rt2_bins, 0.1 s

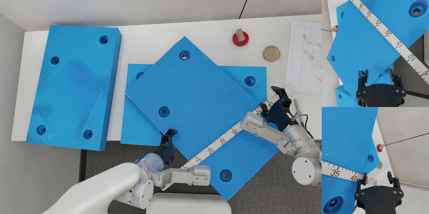R 618 -253 189, 79 13 -60, 61 -31 73, 61. L 485 42 178, 41 -32 -85, -89 5 -45, 62. Camera 460 4 894, 19 11 -98, 0 -99 -11

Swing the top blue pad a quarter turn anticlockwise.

0 123 124 128 131 128 122 31 136 134 128 130 123 125 31
